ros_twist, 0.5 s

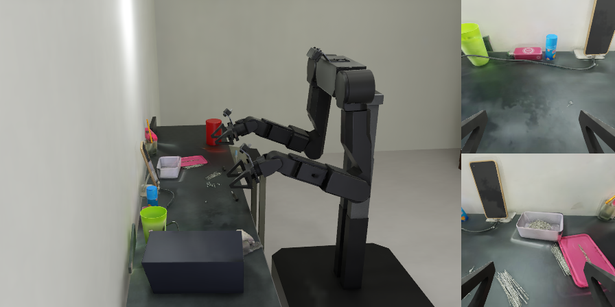R 468 -182 146, 93 12 -34, 11 -99 -5, 99. L 438 234 128, 92 2 -39, 1 -100 -2, 99. Camera 586 1792 799, -9 -94 -34, -100 9 0

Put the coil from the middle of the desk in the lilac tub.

right_twist: {linear: {x: 0.060, y: 0.347, z: -0.041}, angular: {x: 0.07, y: 0.15, z: 0.76}}
right_gripper: {position: 0.099}
left_twist: {linear: {x: 0.000, y: 0.000, z: 0.000}, angular: {x: 0.00, y: 0.00, z: 0.00}}
left_gripper: {position: 0.099}
